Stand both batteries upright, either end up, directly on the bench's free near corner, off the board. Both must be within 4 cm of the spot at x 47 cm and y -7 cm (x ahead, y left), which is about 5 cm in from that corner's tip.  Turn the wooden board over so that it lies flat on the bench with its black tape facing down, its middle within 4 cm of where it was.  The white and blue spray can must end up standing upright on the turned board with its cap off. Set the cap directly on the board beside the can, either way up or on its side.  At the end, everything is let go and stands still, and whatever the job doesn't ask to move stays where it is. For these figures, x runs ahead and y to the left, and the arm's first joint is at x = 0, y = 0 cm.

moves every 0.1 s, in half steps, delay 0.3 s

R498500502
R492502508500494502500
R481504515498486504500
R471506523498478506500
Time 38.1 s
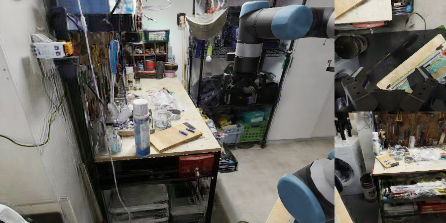C525 R562566407500600497600500505085

R461508531496472508500
R453512538498466512500
R442516544496460514500
R436520550497454516500
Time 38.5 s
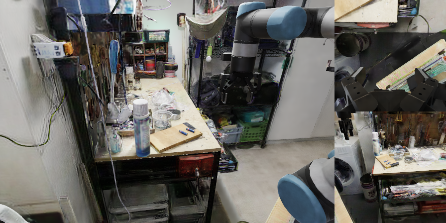C525 R557567410497600496599503516085

R428524554497448516500
R422530557499444518500
R416534557499442520500
R412540559501440522500
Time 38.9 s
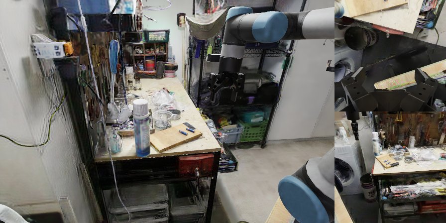C525 R546570419490599492590513542085

R408544559501438524500
R404552559503438524500
R402556557505438526500
R402562555507436528500
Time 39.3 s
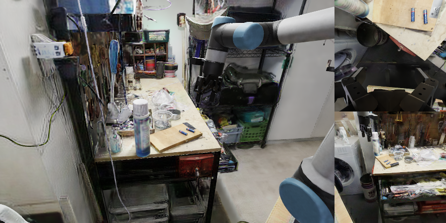C525 R531577430480597487566523572085

R404566551507436528500
R404570547509438528500
R407574541511440528500
R411576535511442528500
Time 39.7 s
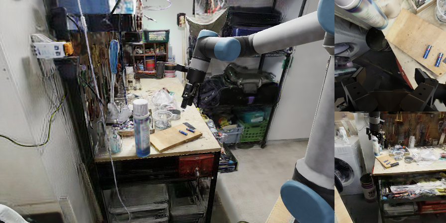C525 R513587441470593481528528592085

R415576529511446528500
R421574525511450528500
R427572520511454526500
R433570516511456524500
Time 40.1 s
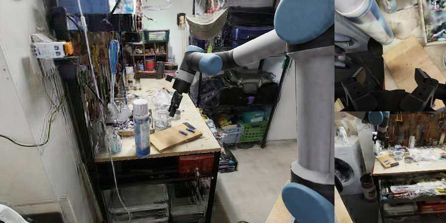C525 R497600448461589475488522597085

R440566510511462522500
R448560508511466522500
R458552505509472518500
R466542503506478514500
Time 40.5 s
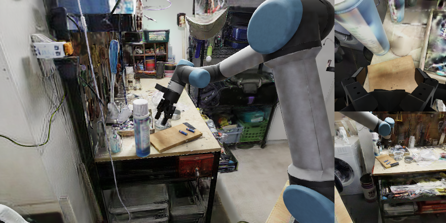C525 R485612452455584470459510591085

R476532499504484510500
R484522497502490506500
R494512496502494502500
R496506496
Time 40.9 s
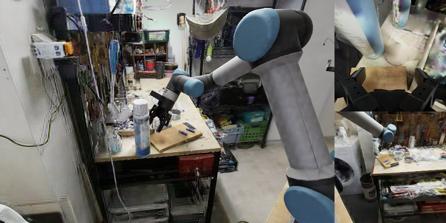C525 R478620453451581467446501584085

R500504496
R498504498
R500504498
R500504498
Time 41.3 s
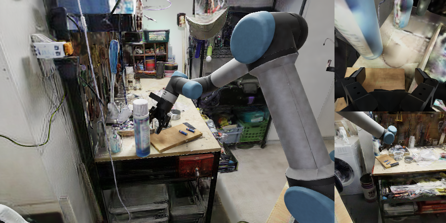C525 R477621453451581467444500583085

R500504496
R500502498
hold
hold
hold
hold
R498502500
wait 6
R490506494500502500460
R482512489500502500460
R476518485500500500460
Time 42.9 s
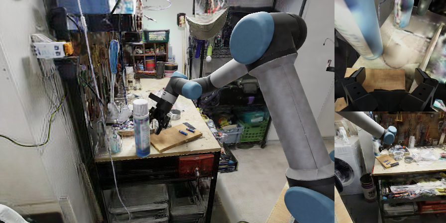C525 R477621453451581467444500583085

R477518483500498500460
R477518483500500500471
R477518483500500500482
R484514489
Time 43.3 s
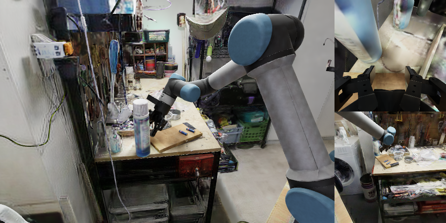C525 R473624451451581467444500583042

R488520492
R492524494
R494522496
R498518496
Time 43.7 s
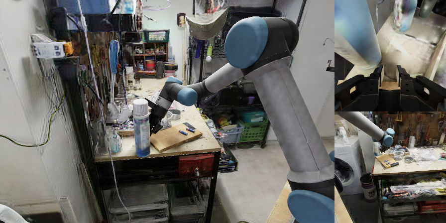C525 R470626449451581467444500583024

R500518498
R500518498
R502518500
R506512500
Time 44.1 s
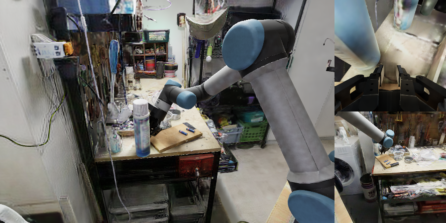C525 R469630448451581467444500583024

R510508502
R512502504
R514500506
R522498507
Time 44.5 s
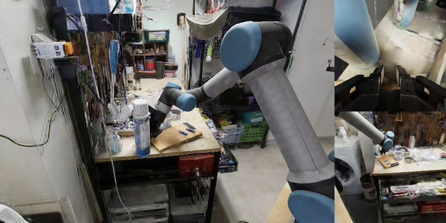C525 R470632448451581467444500583024

R532498507
R536496509
R536496509
R536494509
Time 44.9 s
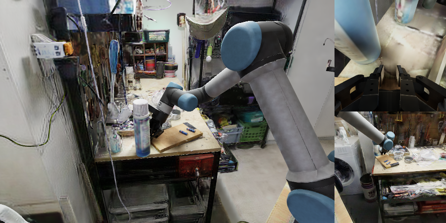C525 R473633449451581467444500583024

R538494509
R538494509
R532496509
R532496509
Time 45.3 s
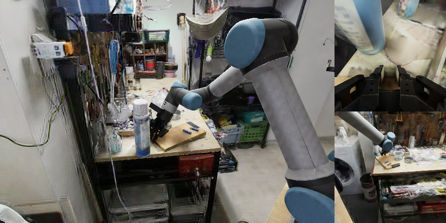C525 R479632451451581467444500583024

R534496509
R538496509
R538496509
R538496509
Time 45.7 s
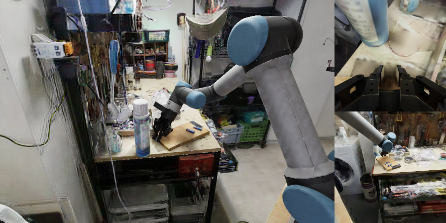C525 R484632452451581467444500583024

R538496509
R536496509
R532496507
R532496507
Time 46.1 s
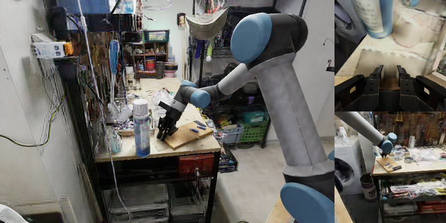C525 R490632453451581467444500583024

R534496507
R538496509
R538496509
R538496509
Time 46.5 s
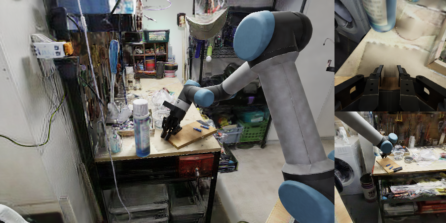C525 R495632454451580467444500583024

R538496509
R538496509
R532496507
R526496507
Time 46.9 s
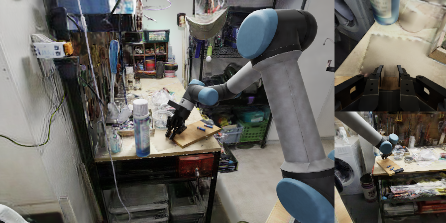C525 R501632456451580467444500583024

R524494505
R520494505
R516496503
R508484502500500500507
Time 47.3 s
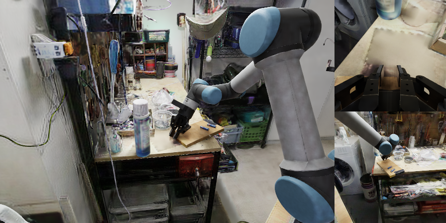C525 R505632457451581467444500583024

R506472500500500500507
R502444500500500500506
R500426500
R500442502
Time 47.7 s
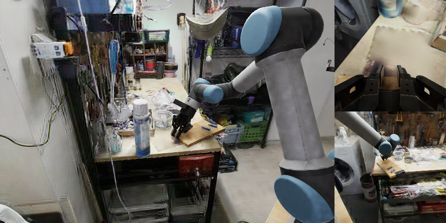C525 R507630457451580466444501583031

R500472500
R500494500
R500496500
R500496500
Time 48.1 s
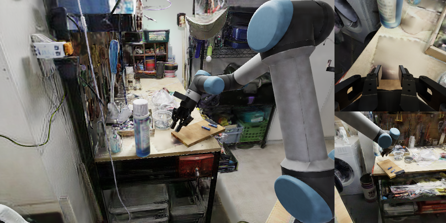C525 R506621457451580466444501583031

R500494500
R500496500
hold
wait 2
R512500504500510490500
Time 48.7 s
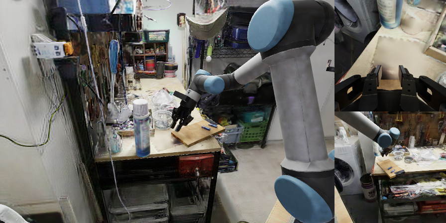C525 R506621457451581466444500583031

R524500509499520480500
R526500509499520480500
R526500509499518480500
R526502509499520478500
R526500509499520478500
R524500509499520478500
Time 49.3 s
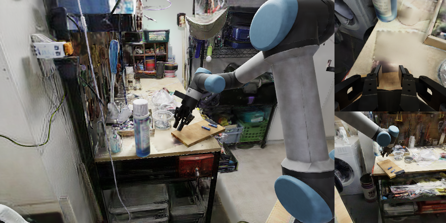C525 R510621459457585471453506588031

R526498511499520478500
R524500511501518480500
R526498511501518480500
R526500511501520476500
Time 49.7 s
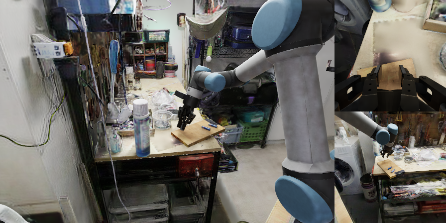C525 R515621460466591475467514593031

R524498509499520478500
R524498509499520478500
R526498509499520478500
R524500509499518480500
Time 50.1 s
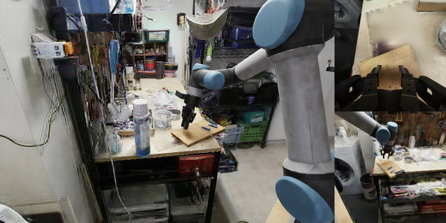C525 R520621462477595479481517597031

R524500509499520480500
R528502511499522478500
R526502511499520478500
R526504509499518478500
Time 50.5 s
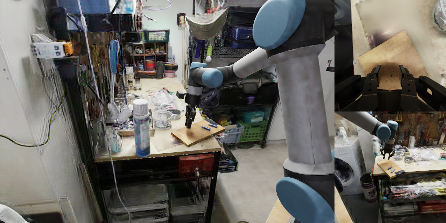C525 R524621463486597480495519598031

R526504509499520476500
R524504509499518478500
R524504509499518478500
R526504509497520478500
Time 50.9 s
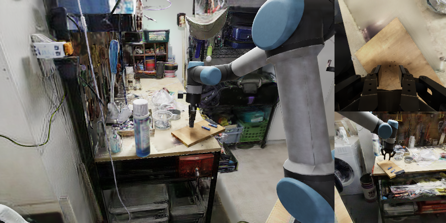C525 R530620465498598481511519598031

R524504509499520480500
R524504509499520480500
R524506507499518478500
R526506509497520478500
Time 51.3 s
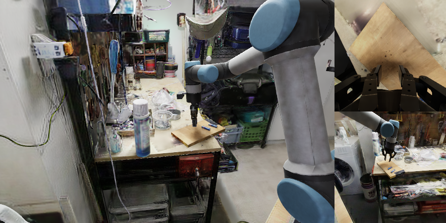C525 R534620467509598480525518595031

R522504507497518480500
R520504507499516482500
R520504507499514482500
R518506507498512486500
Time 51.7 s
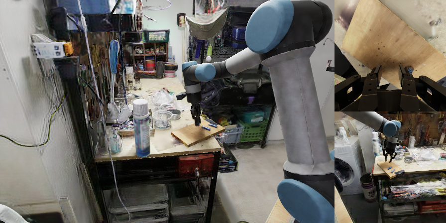C525 R538620468518596477538514591031

R516504507498512486500
R516504505498512488500
R516504507498512488500
R514506504498510490500
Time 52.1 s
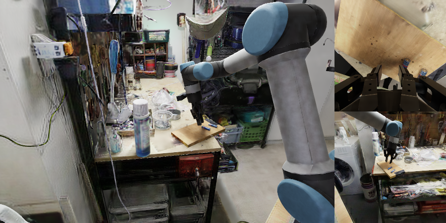C525 R542620469525594475547511588031

R512506506498508490500
R512506504498508490500
R510504504498506492500
R510504502500506494500
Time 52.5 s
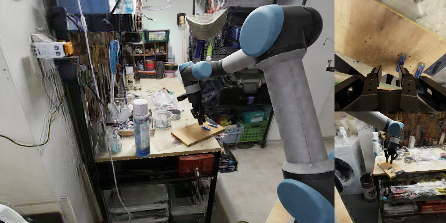C525 R544620470530592473553507584031

R508504502500506494500
R508506502498506494500
R508504504498504494500
R508504504498504494500
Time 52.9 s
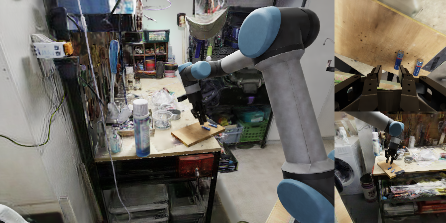C525 R545620470533590472557505582031

R508504504500504494500
R508506502498506494500
R506506502498504496500
R506506502498504496500
